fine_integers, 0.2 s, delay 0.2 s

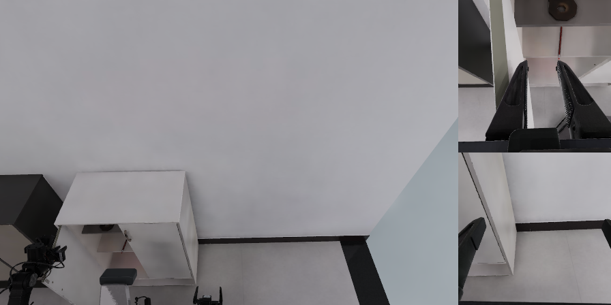R 131 -339 235, 99 -3 -13, -3 -100 -3, 106. L 246 328 462, 80 1 -61, 2 -100 1, 25. Camera -334 -432 1701, 69 -1 -73, -1 -100 0
13104,-33886,23503,-23547,726,-20743,10600,24647,32833,46168,28151,420,13936,2494

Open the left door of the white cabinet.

13104,-33886,23503,-23547,727,-20743,10600,24014,36938,45884,28651,2049,13973,2630
